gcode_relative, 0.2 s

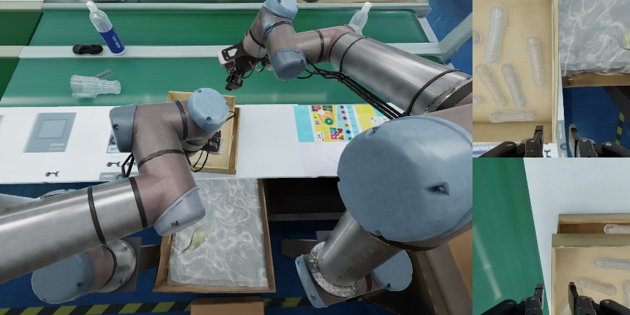R 586 -11 184, 5 43 -90, -99 12 0, 31. L 305 159 186, 6 43 -90, -99 12 -1, 32. Camera 69 -8 777, 36 -3 -93, -3 -100 2

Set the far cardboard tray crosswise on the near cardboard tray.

T1 G91 G1 X0.4 Y0.3 Z-0.3
T2 G91 G1 X0.1 Y0.1 Z-0.6 A0.0 B0.0 C0.0 S31.9
